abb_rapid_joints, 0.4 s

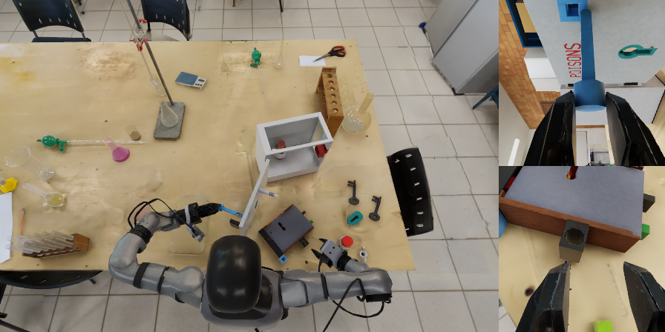R joints -33 -103 114 3 52 -68 7, 147 -259 63, 57 56 -61, 76 -63 14, 40. L joints -77 95 -90 -8 29 -45 44, 247 87 198, 28 -96 -2, 2 2 -100, 22. Camera -12 -25 1024, 44 1 -90, 0 -100 -1
T_ROB_R: MoveAbsJ [-33.2,-102.6,114.2,3.2,51.7,-67.5,7.0], vmax, fine, tool0;
T_ROB_R: g_MoveTo 40.1;
T_ROB_L: MoveAbsJ [-76.8,94.8,-90.1,-7.9,29.4,-45.2,43.6], vmax, fine, tool0;
T_ROB_L: g_MoveTo 21.8;

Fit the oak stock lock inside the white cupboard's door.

T_ROB_R: MoveAbsJ [-24.8,-89.0,117.8,4.9,51.8,-76.7,-8.5], vmax, fine, tool0;
T_ROB_R: g_MoveTo 39.5;
T_ROB_L: g_MoveTo 9.8;
